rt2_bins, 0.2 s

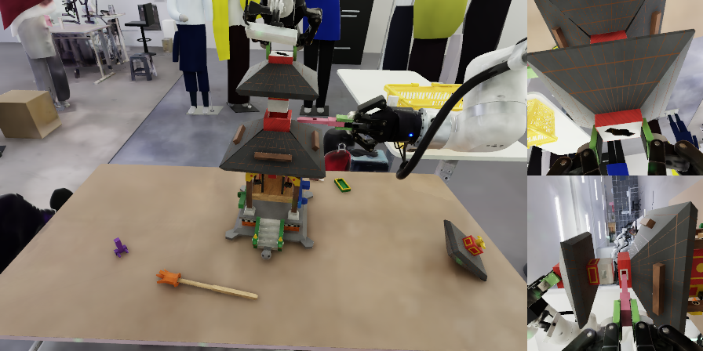R 514 -148 301, 10 100 0, 1 0 -100, 13. L 528 -5 444, 50 -5 -87, 10 99 0, 49. Camera -101 18 577, 82 1 -57, 3 -100 2

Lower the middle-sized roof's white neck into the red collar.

0 128 128 128 128 128 128 255 128 128 123 127 128 127 231
